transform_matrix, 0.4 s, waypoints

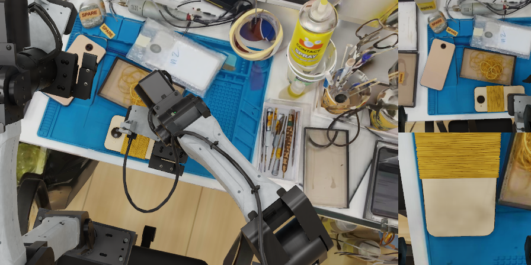R 236 95 64, 1 17 -99, 100 -1 1, 98. L 276 270 307, 49 -2 -87, -3 -100 0, 98. Camera 57 -7 1053, 20 5 -98, 24 -97 0
right matrix: 0.005 1.000 0.007 0.236 0.986 -0.006 0.168 0.095 0.168 0.006 -0.986 0.064; gripper: 0.098
left matrix: 0.872 -0.026 0.489 0.276 -0.021 -1.000 -0.017 0.270 0.490 0.005 -0.872 0.307; gripper: 0.098

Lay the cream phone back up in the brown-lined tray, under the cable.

right matrix: 0.008 1.000 -0.013 0.231 0.988 -0.005 0.154 0.092 0.154 -0.014 -0.988 0.015
